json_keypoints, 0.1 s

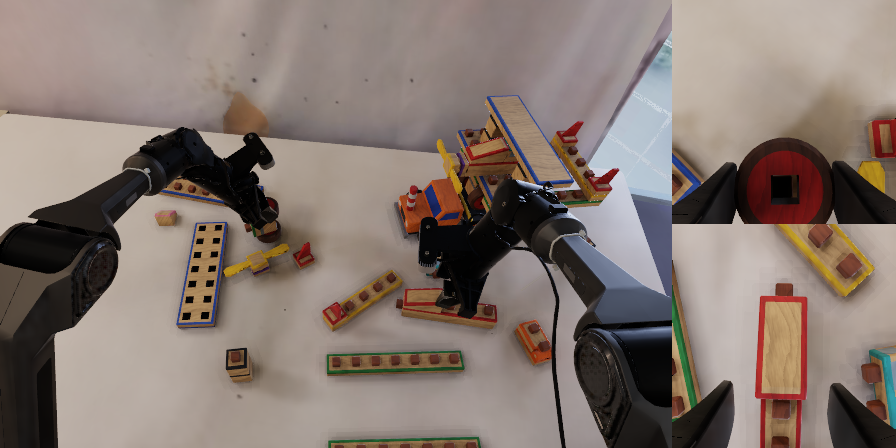R 386 -162 91, -1 26 -97, 100 -2 -2, 49. L 517 170 87, 31 -39 -87, -79 -61 0, 51. Camera 2 -36 733, 60 8 -79, 13 -99 0
{"right": {"points": [387.4, -192.7, 207.4, 351.4, -161.1, 92.1, 419.9, -162.4, 90.8]}, "left": {"points": [480.3, 216.9, 191.1, 488.7, 148.0, 87.0, 545.1, 191.2, 87.1]}}

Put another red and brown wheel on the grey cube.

{"right": {"points": [387.4, -192.8, 207.4, 350.9, -161.2, 92.2, 420.4, -162.5, 90.8]}, "left": {"points": [477.6, 217.6, 196.5, 504.6, 162.1, 92.5, 528.7, 180.8, 93.2]}}
